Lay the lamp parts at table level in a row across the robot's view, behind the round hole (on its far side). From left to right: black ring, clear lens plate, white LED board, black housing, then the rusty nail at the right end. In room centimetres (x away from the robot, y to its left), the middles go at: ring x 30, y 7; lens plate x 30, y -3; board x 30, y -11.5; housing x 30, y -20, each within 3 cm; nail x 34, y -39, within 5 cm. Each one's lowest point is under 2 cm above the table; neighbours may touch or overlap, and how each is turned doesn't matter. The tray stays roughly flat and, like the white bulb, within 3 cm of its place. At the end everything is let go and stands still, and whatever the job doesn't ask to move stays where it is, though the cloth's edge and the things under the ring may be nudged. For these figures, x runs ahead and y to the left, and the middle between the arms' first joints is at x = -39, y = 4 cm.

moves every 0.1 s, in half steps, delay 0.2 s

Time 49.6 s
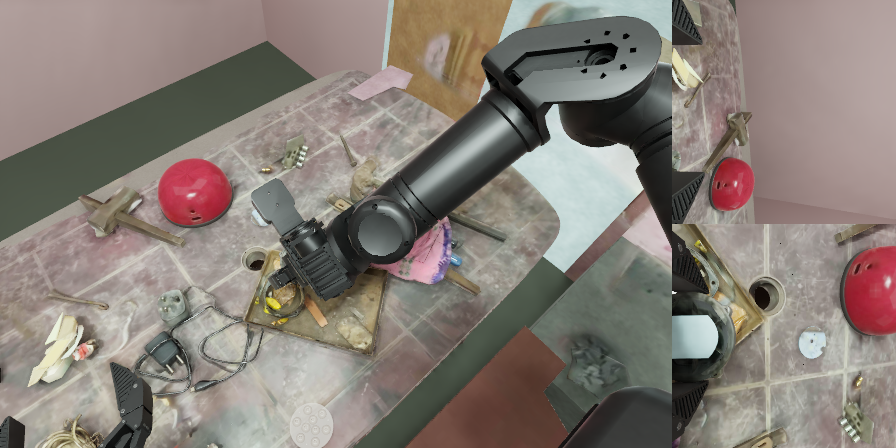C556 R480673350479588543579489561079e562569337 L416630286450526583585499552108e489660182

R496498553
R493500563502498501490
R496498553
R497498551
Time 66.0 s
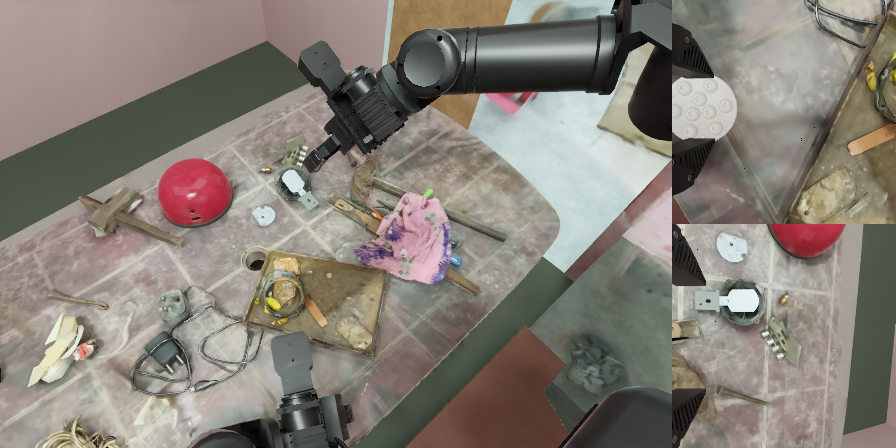C556 R495651396476587544576489564092e583568341 L488687284496598519598500521052e426606214

L494458513e493460510
L497474508
L499492502
L501500498
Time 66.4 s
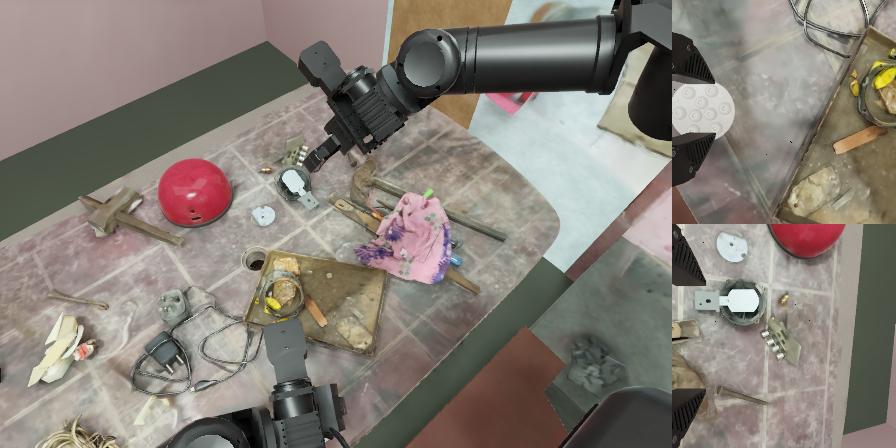C556 R495651396476587544576489564092e583568341 L487680285496598519598500521047e425601215

hold
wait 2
L501504498498500499531
L502510497494500498531
L502514497491500499524
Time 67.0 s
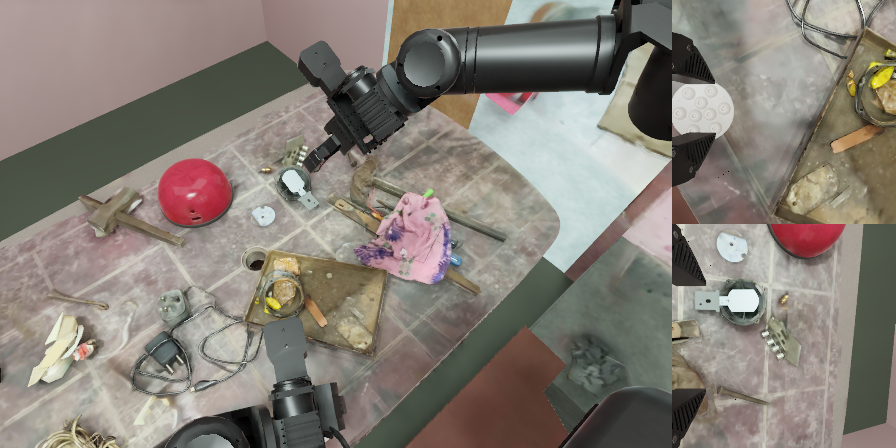C556 R495651396476587544576489564092e583568341 L487680285496598518598500521062e425601216

L504514498491500499508
L501512498493500500500e502480518
L501512498493500500500e504478519
L499512497491500499500
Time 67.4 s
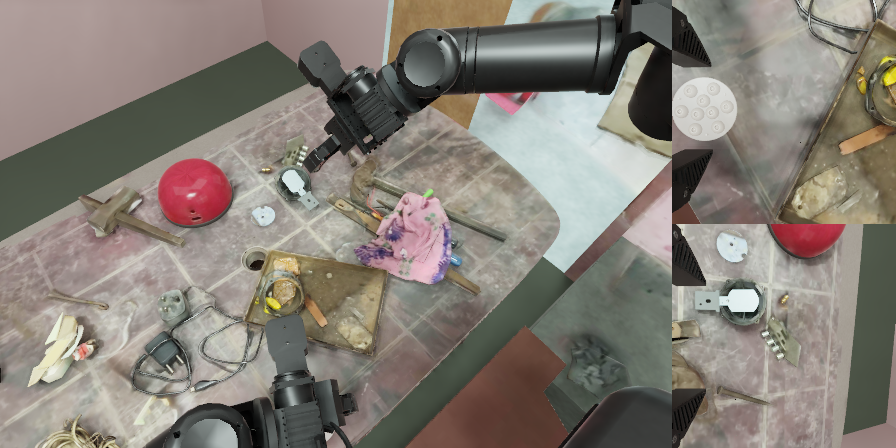C556 R495651396476587544576489564092e583568341 L488683284498599512598500521077e425601218

L501512498494500498500
L501512498494500498500
L502514497491502499500
L502512497491502499500e507486519
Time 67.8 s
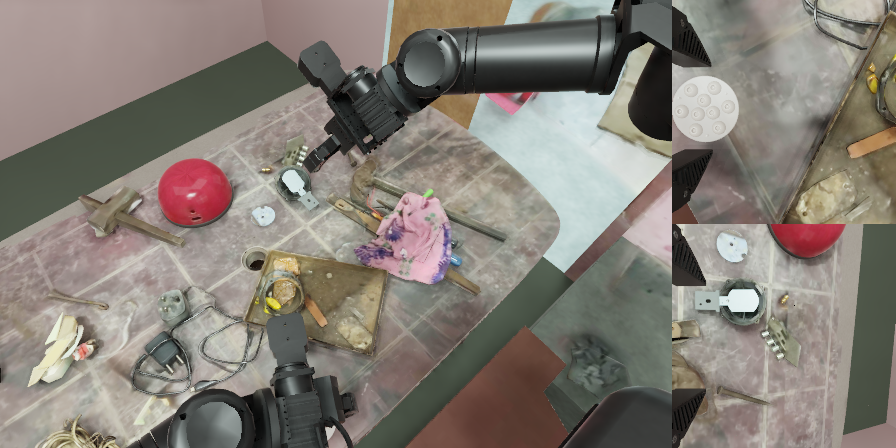C556 R495651396476587544576489564092e583568341 L488685284498600508598500521077e426598221

L503512499e504486515
L499512502
L500512500
L500514500
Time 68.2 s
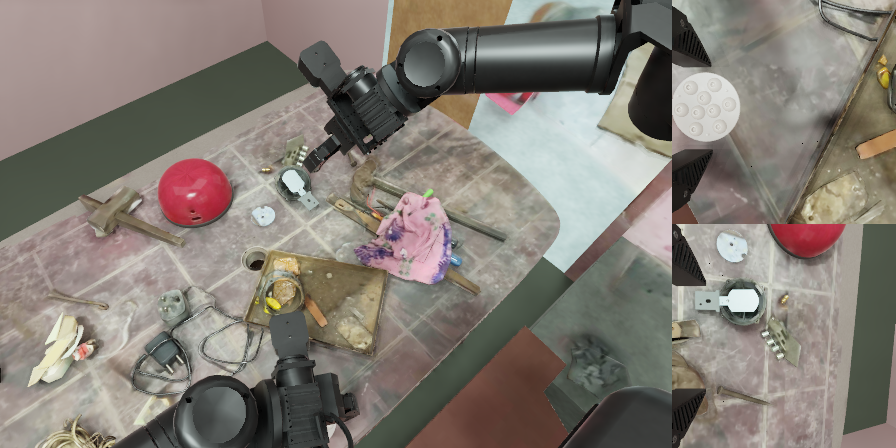C556 R495651396476587544576489564092e583568341 L488687283499600504598500520077e427597223

L501516498
L501514498
L503510499
L503508499
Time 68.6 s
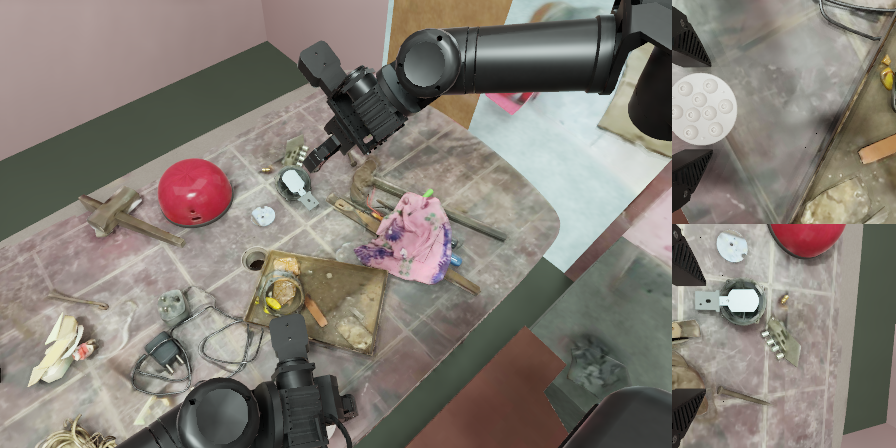C556 R495651396476587544576489564092e583568341 L488689283499600504598500520077e427598223

L503508499
L503508499e503494507
L503508499e503494507
L500506500
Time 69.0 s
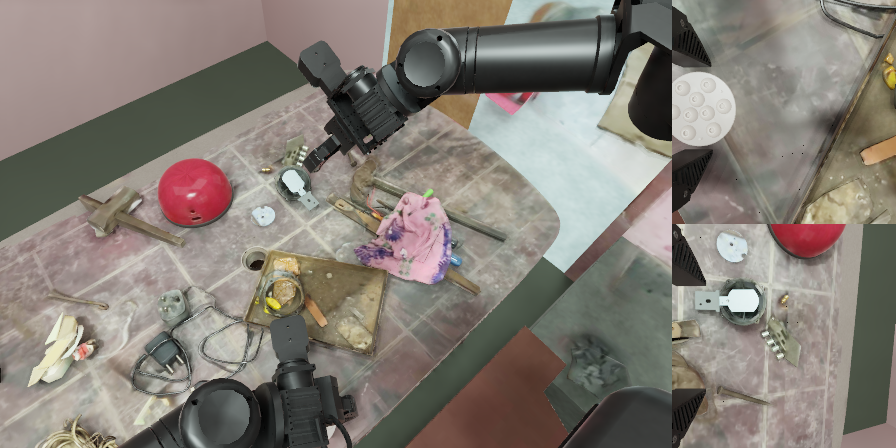C556 R495651396476587544576489564092e583568341 L488691283499600504598500520077e428598224

L500506500
L500500500
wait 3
L500500500500500500477
L500500500500500500477
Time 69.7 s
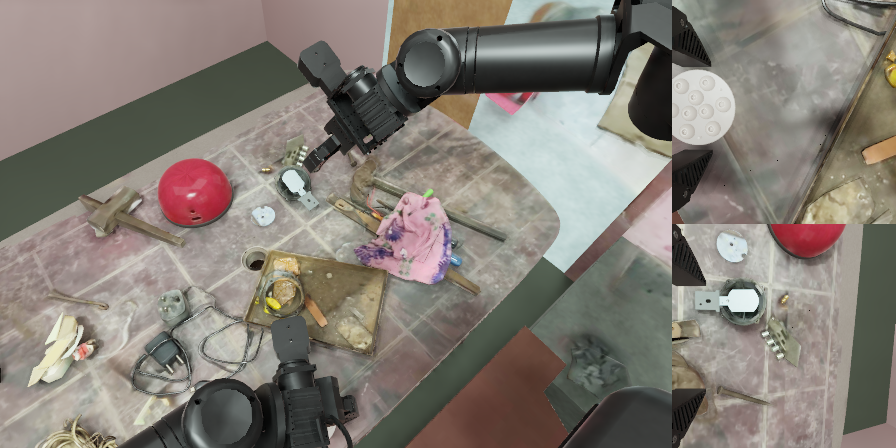C556 R495651396476587544576489564092e583568341 L488691283499600504598500520078e428598224

L497502501500500500481
L499506497500500500486
L499506497500500500486
L499506497500500500486
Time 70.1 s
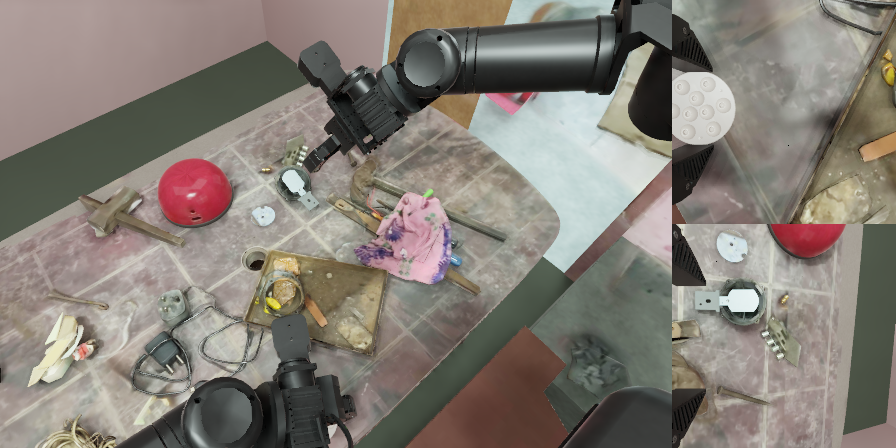C556 R495651396476587544576489564092e583568341 L489690284499600504598500520069e428597224

L498506496
L498506496
L498506496
L498506496
L498506496
L498506496
L498506496
L498506496
L498498496
L498488496
L497472501
L497458508
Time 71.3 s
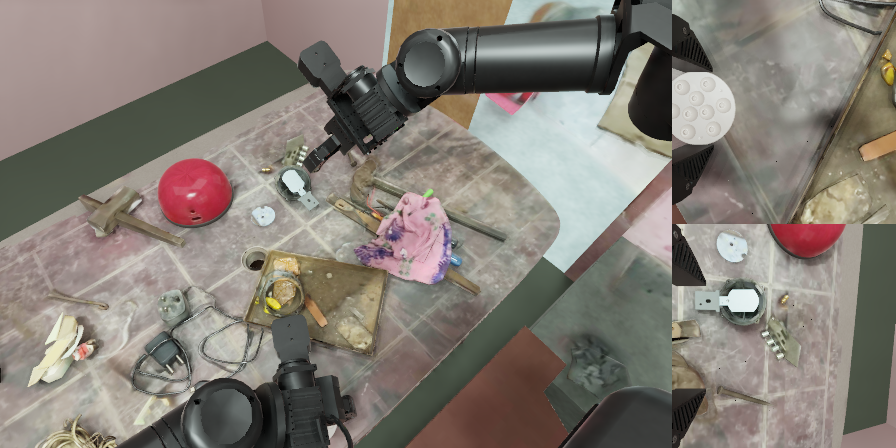C556 R495651396476587544576489564092e583568341 L488689283499600504598500520069e427596224

L494448515
L493444517
L493464514
L494486508
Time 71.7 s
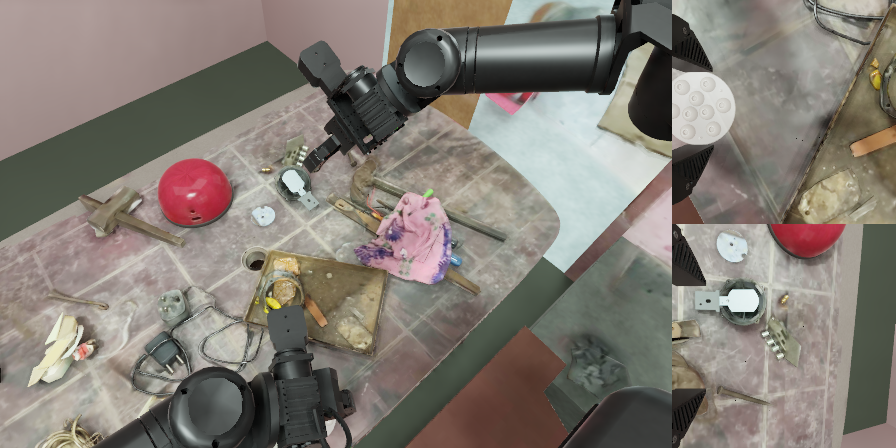C556 R495651396476587544576489564092e583568341 L488681285499600503598500520069e427593224

hold
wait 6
L492494519506500499490
L483486536509498501490
L469482554512494503490
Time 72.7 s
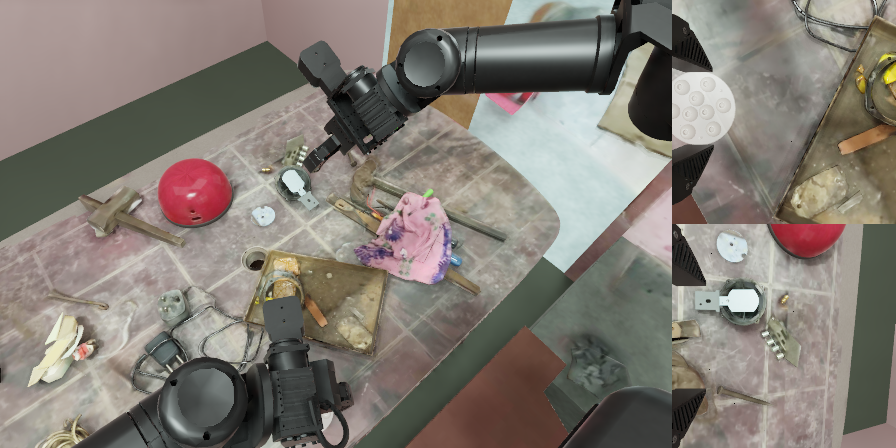C556 R495651396476587544576489564092e583568341 L487679287500600505598499519069e427591224

L467484562515494503490
L480492540509498501490
L480496540507498500490
L475496555509498501490
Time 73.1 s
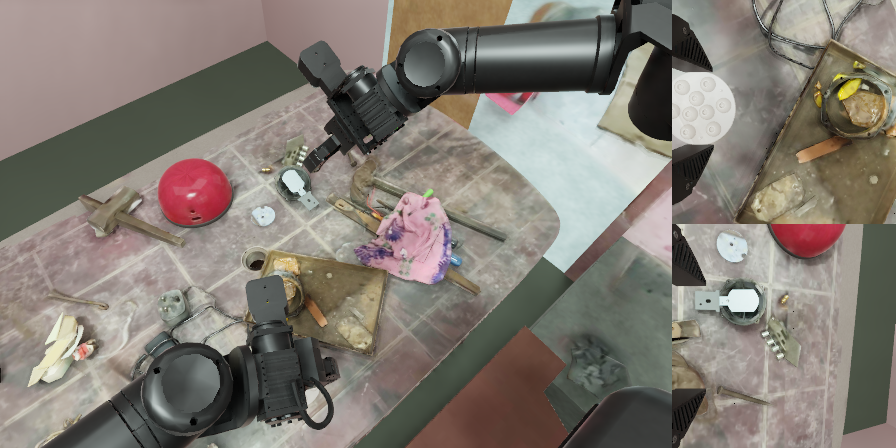C556 R495651396476587544576489564092e583568341 L481676297498599514597499523069e427590225

L479496541508498503490
L479496541508498503490
L473496554512496501490
L480498540509496501490e504512505
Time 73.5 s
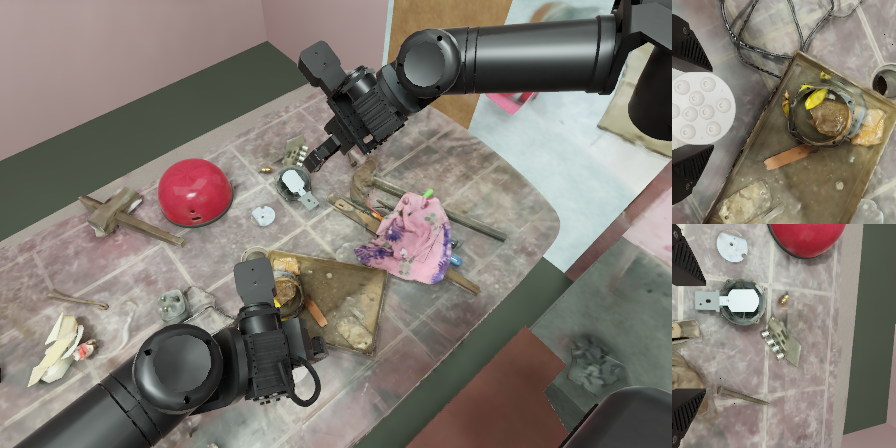C556 R495651396476587544576489564092e583568341 L477675305497598519597498524069e427590226

L481498538506496502490e504514508
L477500552509498501490
L480498540509498501490
L480500537507496500490
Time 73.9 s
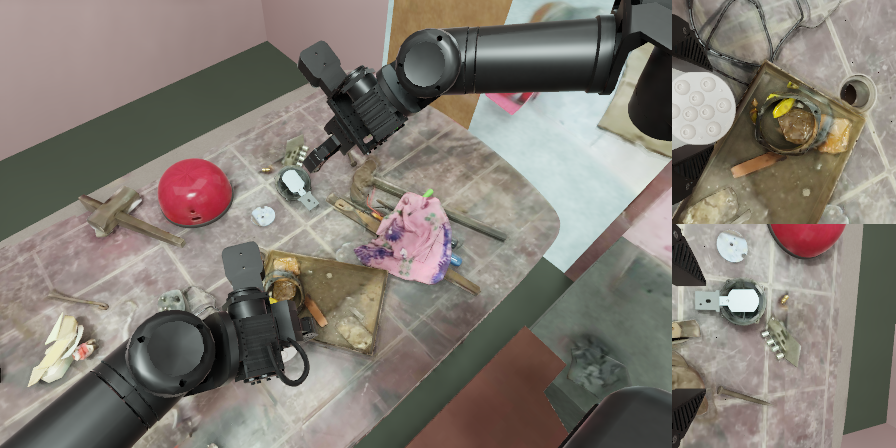C556 R495651396476587544576489564092e583568341 L471674316495597526596498526069e428591228

L474502552510496500490
L480500540506496502490
L483502536506498502490
L477500552512498501490
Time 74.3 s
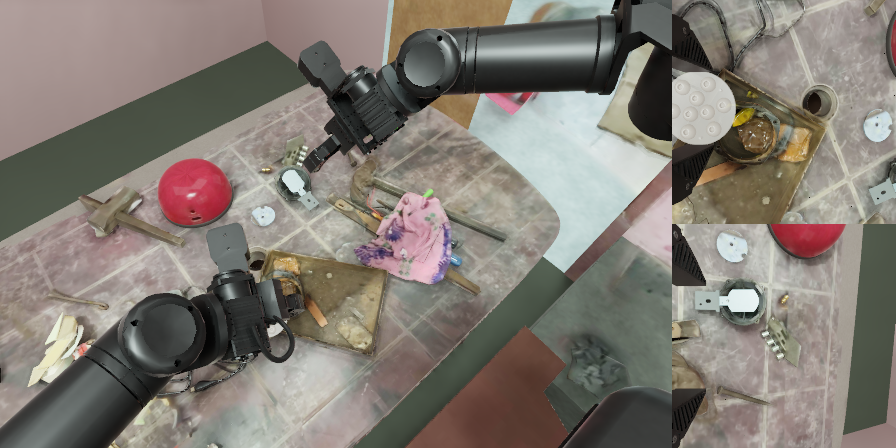C556 R495651396476587544576489564092e583568341 L466673325494595532596497529069e430591230

L480500537509496501490
L481500538506496502490e509516511
L476500554509496501490
L483502539507496500490
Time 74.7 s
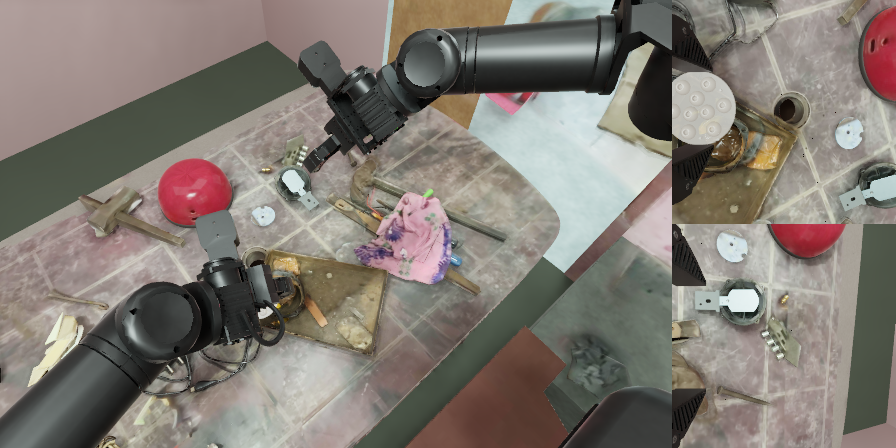C556 R495651396476587544576489564092e583568341 L462673332492593537595496530069e431592232

L481502538509498501490
L479500553512498501490
L481500538506496502490
L480502537506496502490
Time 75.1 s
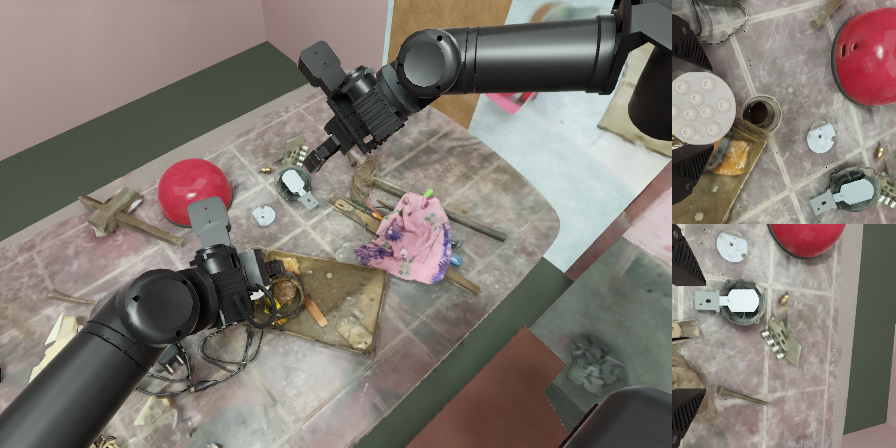C556 R495651396476587544576489564092e583568341 L457672342491589544595494532069e434593235

L474500552511496502490
L480502537507496500490
L481504538507496500490e518518517
L474504552509496501490e525520524
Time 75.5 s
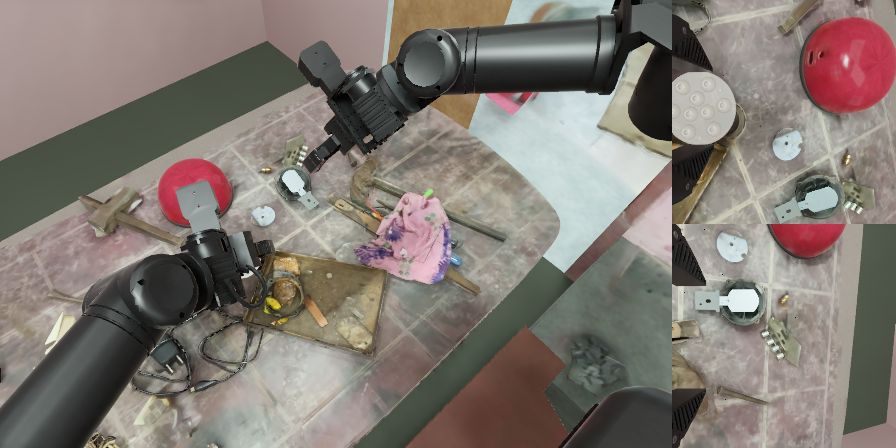C556 R495651396476587544576489564092e583568341 L452671351489587548594493534069e437594239

L485504536506498499490
L481504538507498500490
L473506554511496502490
L483508536506496502490
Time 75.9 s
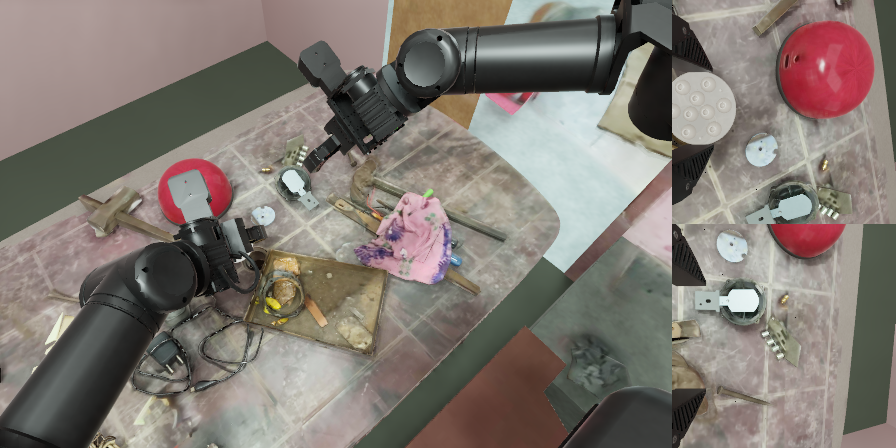C556 R495651396476587544576489564092e583568341 L448670360488584553593491535069e440596243

L485522526504496501490
L484532530506498502490
L490530522
L493532510
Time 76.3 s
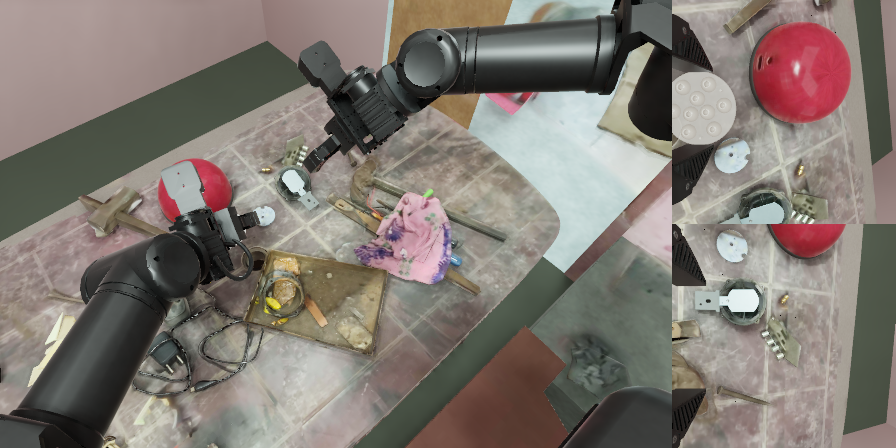C556 R495651396476587544576489564092e583568341 L443673368486580558592490537069e445598247

L494532508
L499536504
L501522503e511520502
L502520501e507520500
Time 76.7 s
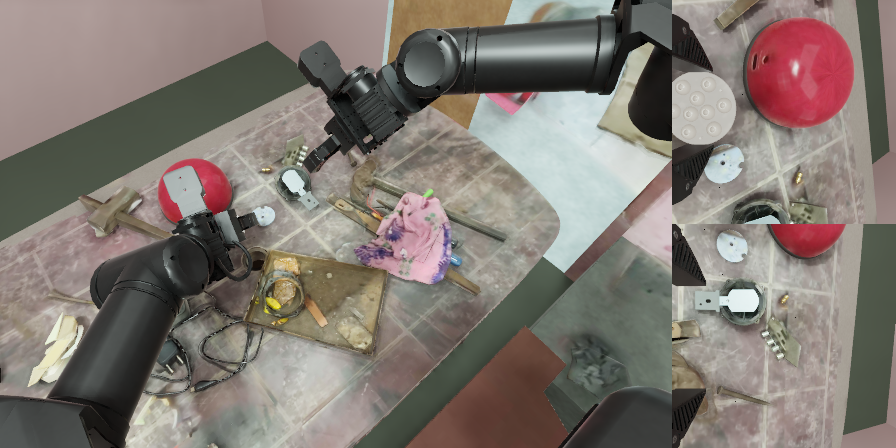C556 R495651396476587544576489564092e583568341 L442678370485580558592490537069e449600250

L506520502
L506522502
L503520502
L503520499
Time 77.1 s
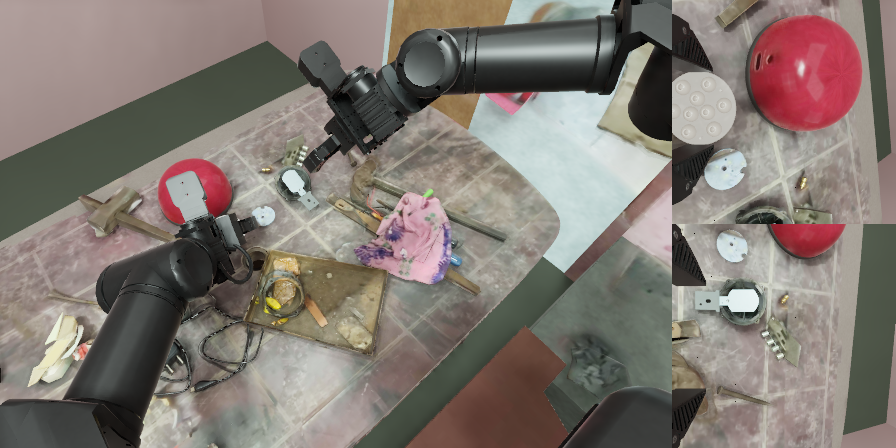C556 R495651396476587544576489564092e583568341 L442681370485580558592490537069e451603251

L503520499
L503516499
L504510501
L504506501
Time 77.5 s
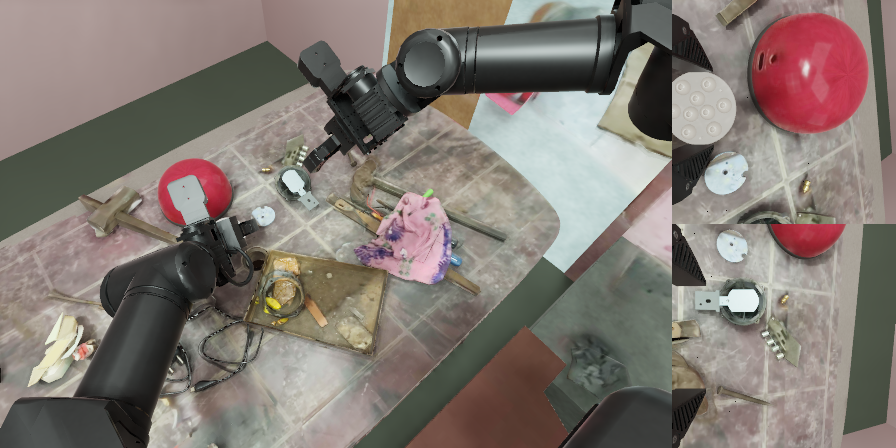C556 R495651396476587544576489564092e583568341 L441683370485580558592490537069e452604251

L504506501
L506506499
L506504499
L503504499
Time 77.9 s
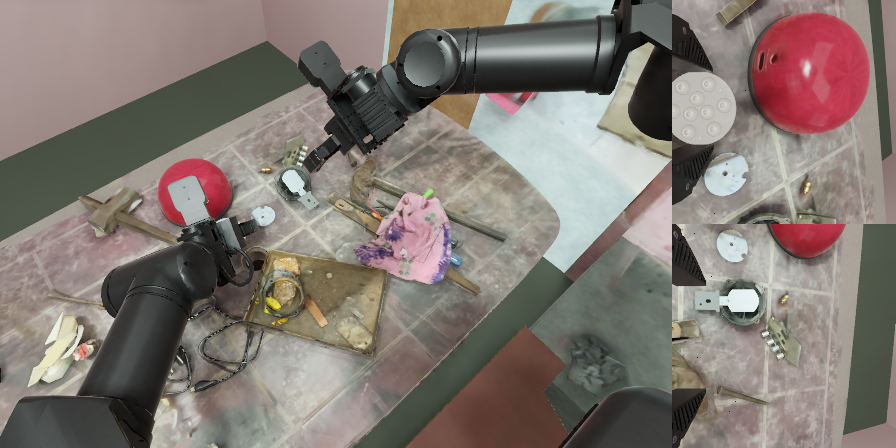C556 R495651396476587544576489564092e583568341 L442684371485580558592490537069e453604252

L500502500
hold
hold
hold
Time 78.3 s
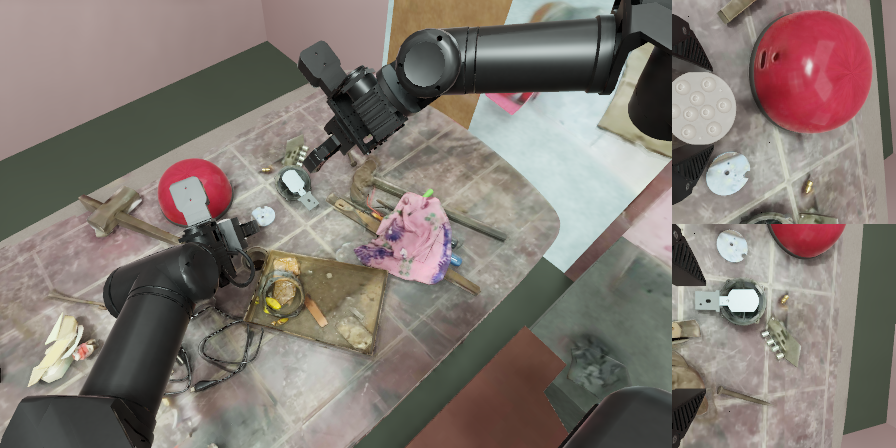C556 R495651396476587544576489564092e583568341 L442684371485580558592491537069e453604252

L503500499500500500514
L500500500500500500512
L500500500501500498510
hold
hold
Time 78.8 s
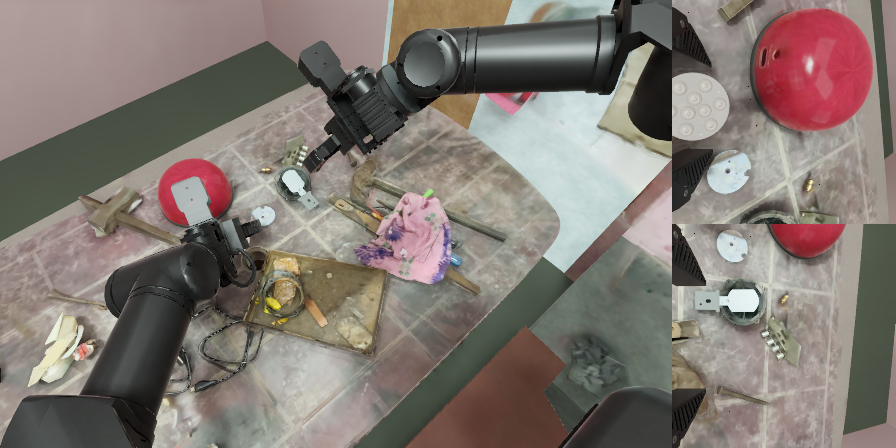C556 R495651396476587544576489564092e583568341 L442684371485580558592490537079e453604251

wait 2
L501478491
L504456483
L506432473
L515424467
